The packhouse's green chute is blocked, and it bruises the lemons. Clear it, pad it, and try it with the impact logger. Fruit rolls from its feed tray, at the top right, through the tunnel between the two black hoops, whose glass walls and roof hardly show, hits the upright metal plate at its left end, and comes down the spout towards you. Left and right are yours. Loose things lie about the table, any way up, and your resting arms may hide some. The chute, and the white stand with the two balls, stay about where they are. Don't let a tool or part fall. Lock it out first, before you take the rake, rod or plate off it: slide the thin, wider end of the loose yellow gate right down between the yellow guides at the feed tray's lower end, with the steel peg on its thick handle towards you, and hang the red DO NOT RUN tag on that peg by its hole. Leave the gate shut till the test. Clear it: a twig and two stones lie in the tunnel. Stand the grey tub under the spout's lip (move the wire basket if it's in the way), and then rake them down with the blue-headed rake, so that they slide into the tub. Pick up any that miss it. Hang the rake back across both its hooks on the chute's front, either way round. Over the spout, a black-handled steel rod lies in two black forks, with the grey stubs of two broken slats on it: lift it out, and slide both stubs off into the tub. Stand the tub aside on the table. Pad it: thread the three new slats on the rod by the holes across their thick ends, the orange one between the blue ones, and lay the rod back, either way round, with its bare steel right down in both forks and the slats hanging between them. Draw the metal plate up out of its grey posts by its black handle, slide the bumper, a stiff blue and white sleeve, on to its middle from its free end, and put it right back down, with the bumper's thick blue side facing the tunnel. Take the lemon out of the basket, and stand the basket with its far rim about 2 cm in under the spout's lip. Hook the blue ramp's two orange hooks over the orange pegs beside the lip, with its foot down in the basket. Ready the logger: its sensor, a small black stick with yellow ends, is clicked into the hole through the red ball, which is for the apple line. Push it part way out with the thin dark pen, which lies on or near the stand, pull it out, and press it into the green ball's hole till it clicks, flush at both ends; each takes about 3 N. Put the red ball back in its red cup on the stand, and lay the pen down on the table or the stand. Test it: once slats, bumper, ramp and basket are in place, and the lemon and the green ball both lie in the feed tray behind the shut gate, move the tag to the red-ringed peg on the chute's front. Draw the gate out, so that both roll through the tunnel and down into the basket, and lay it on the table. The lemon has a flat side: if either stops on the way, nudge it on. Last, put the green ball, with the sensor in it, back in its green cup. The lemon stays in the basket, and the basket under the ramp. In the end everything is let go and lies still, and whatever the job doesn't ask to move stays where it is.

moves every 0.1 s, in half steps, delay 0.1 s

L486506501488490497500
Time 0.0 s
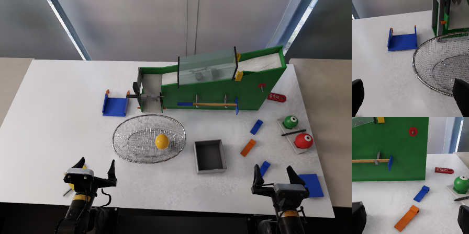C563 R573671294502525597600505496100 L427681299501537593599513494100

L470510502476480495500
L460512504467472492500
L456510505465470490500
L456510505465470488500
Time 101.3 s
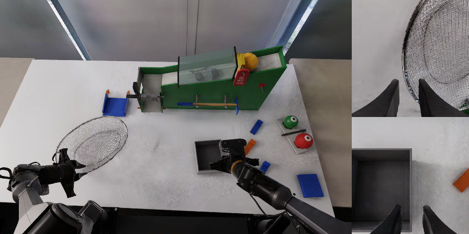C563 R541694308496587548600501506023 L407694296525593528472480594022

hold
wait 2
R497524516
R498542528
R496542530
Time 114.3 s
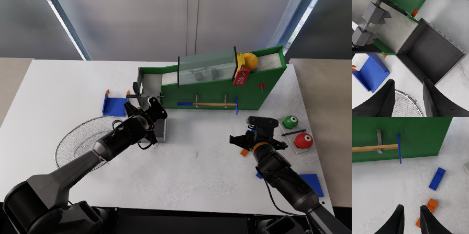C563 R558667322510573568599501484018 L468672335496582557552550431032

L565502544513532519500
L556502537511528515500
L562506536511530517500
L570508538513532519500
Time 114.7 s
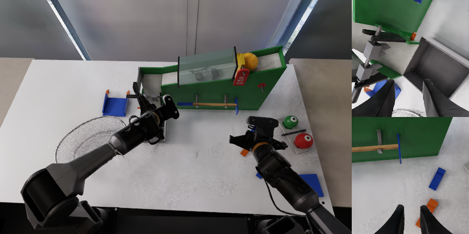C563 R558667322510573568599501484018 L477673341496578562534559427032

L562506530511528515500
L566508528511528515500
L566508526511528515500
L566510524511528515500
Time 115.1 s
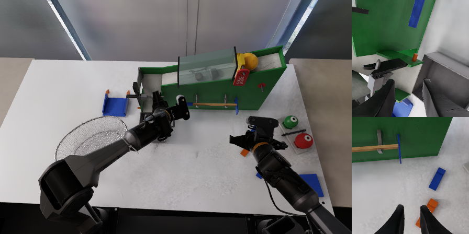C563 R558667322510573568599501484018 L486675346498575566518566427032

L547508515509520510500
L541506512508518508500
L539506512506516508500
L541506512506516508500
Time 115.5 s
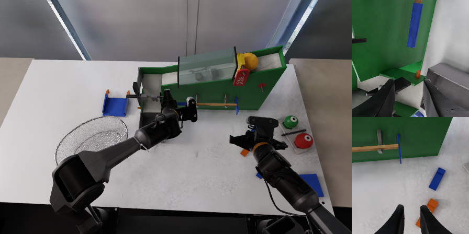C563 R558667322510573568599501484018 L490676348499573569509569428032

L537506508506516506500
L532506506504514506500
L530504506504512504500
L530504506504512504500
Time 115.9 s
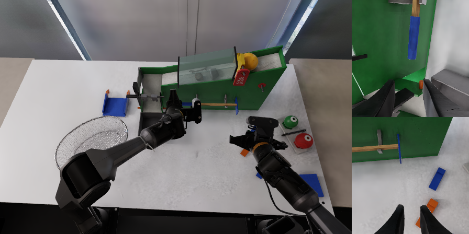C563 R558667322510573568599501484018 L494677350501571570502570429032

L528504504504512504500
L526504504504510504500
L522502503504508502500
L518502501502506500500
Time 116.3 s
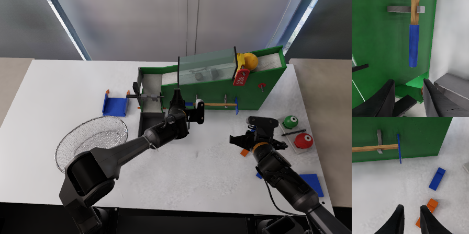C563 R558667322510573568599501484018 L496678351501570571498571430032

L514500499
L512500499
L512502499
L512502499
L510502497
L508500498
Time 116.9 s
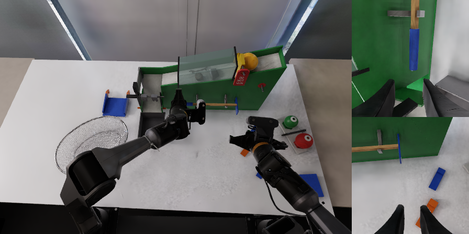C563 R558667322510573568599501484018 L498678351503570571497572430032

hold
hold
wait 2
L499522520
L498538536
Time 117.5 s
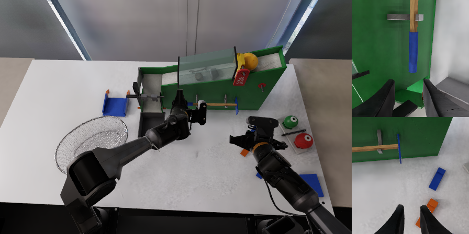C563 R558667322510573568599501484018 L499679351504570572497572430032

L498540538
L492536539
L494530532
L498526530502496498500
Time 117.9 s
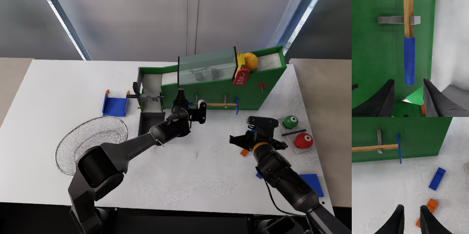C563 R558667322510573568599501484018 L499686356504570571495571430032

L496522526
L495514518
L495510516
L495508516
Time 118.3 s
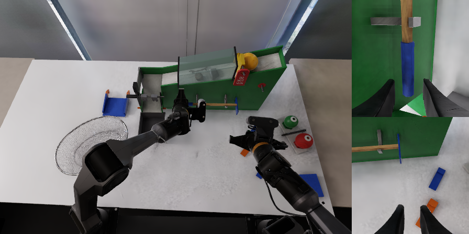C563 R558667322510573568599501484018 L499689359504570572495572430032

L495510518
L493512518
L493512518
L493506512
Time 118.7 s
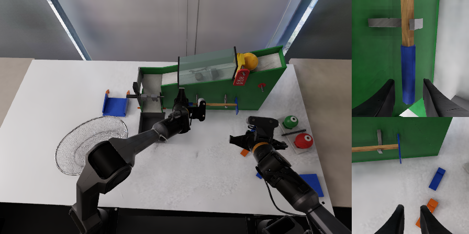C563 R558667322510573568599501484018 L499691361504570572495572430032

L492502508
L492498506
L494498506
L492498504
L492498504500496498475
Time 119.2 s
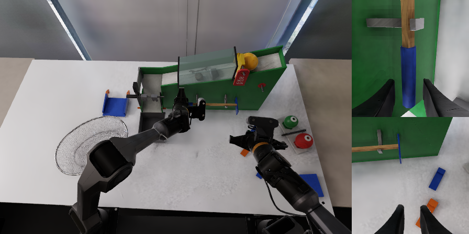C563 R558667322510573568599501484018 L499691362504570572496572431032

L494500504500496498475
L496500502500498500488
L498500500500498500494
L498500500500498500494
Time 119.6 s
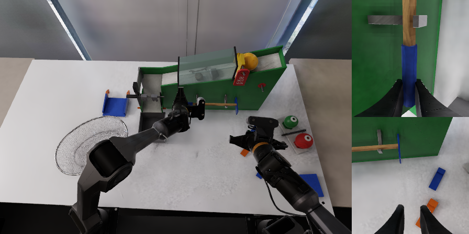C563 R558667322510573568599501484018 L499691362503570572497572431014

L498500500500498500494
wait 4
L499472486
L498446472
L479438453
L466440436
L458460430
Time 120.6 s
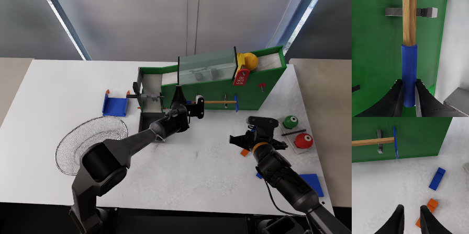C563 R558667322510573568599501484018 L495682356503569573499573431014

L452474429496504502490
L448476429
L446474429
L438472438
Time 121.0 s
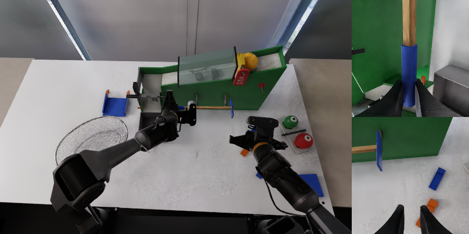C563 R558667322510573568599501484018 L487677347503569572499572431014

L431472450
L423470457498502504490
L446484471496502506490
L443482483496502506490
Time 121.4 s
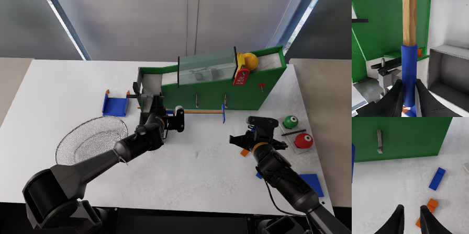C563 R558667322510573568599501484018 L477671341503569573499573431014

L433480490496504506490
L419474493498504504490
L420472501498504504490
L426472508498506502490
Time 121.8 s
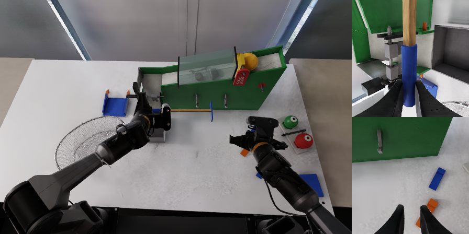C563 R558667322510573568599501484018 L464666341500569572498572431014

L429472514498508502490
L454484507498508502490
L457482515500508502490
L453478523502506502490
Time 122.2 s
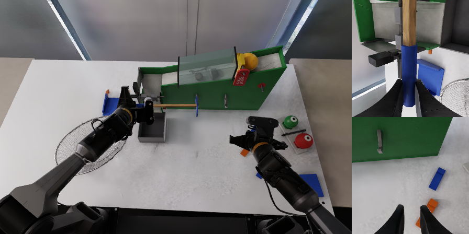C563 R558667322510573568599501484018 L453663344499570571496571430014

L442468534502506502490
L461472524502506500490
L466474530504508500490
L460478540504508500490
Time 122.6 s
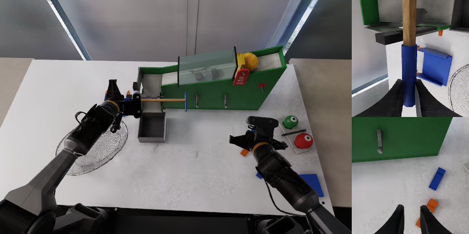C563 R558667322510573568599501484018 L444659349498571571496571429014

L449476553504506500490
L468486540502506500490
L477494547502506500490
L478498561502506500490
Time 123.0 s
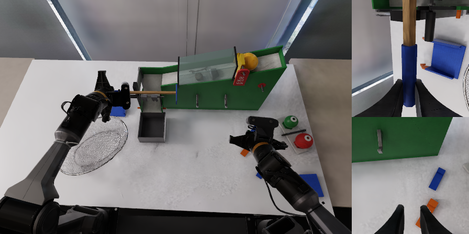C563 R558667322510573568599501484018 L436657356499570571496571430014

L472498576502506502490
L481504583504506502490
L493510587504506500490
L501514582504504500490
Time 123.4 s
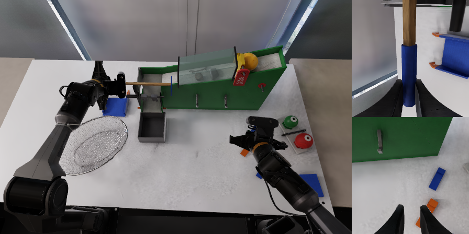C563 R558667322510573568599501484018 L431658369499571571495571429014

L504510560
L503506550
L505504544504504500490
L505504542
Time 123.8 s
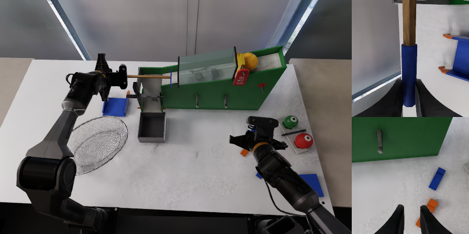C563 R558667322510573568599501484018 L431661378499571571495571429014

L504504536
L506502530
L506500526
L505502522
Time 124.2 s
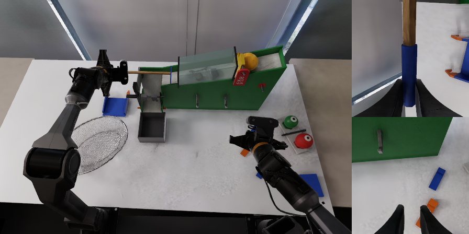C563 R558667322510573568599501484018 L431662383499570571495571430014

L505502520
L505502518
L505502518
L505502512
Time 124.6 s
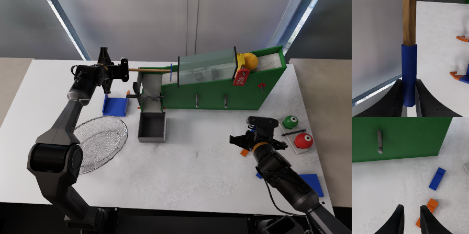C563 R558667322510573568599501484018 L431663386499570572495571430014

L504502506
hold
L504498500
hold
L504498500
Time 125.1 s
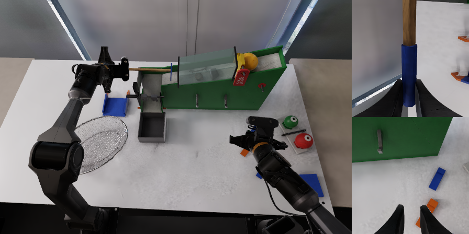C563 R558667322510573568599501484018 L431663387499570571494571430014

hold
hold
hold
hold
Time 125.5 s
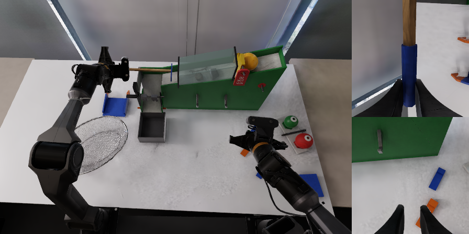C563 R558667322510573568599501484018 L431663387500570571494571430014

hold
L504498498
L510496495502502500490
L534504496502502492490
L556512495501500486490
L574516494501500482490
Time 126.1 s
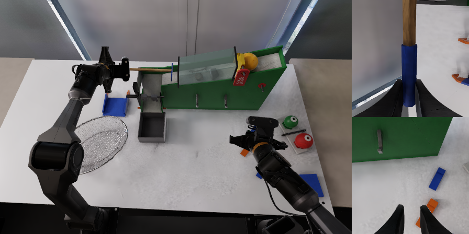C563 R558667322510573568599501484018 L434663387502569572496572431014

L580516491499500480490
L580514491499500482490
L578514491499498482490
L580514491499498482490
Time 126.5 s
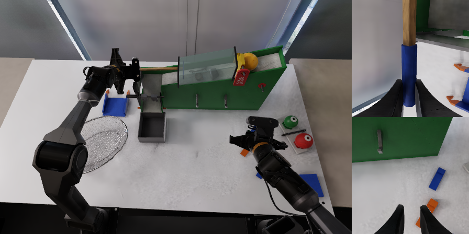C563 R558667322510573568599501484018 L447664386509568572503573431014

L578516493497498484490
L578514493497498484490
L578512491499498484490
L576508497501500484490
